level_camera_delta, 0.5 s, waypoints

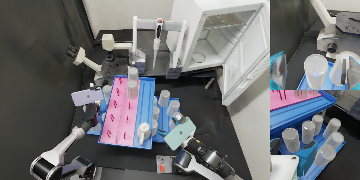R 163 810 305, -39 57 72, 79 -20 58, 94. L -292 819 542, -25 42 87, 96 0 28, 90. Camera 993, -1 83 56, 100 1 0

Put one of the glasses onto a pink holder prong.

R496502499504496500501 L500500500500500500501
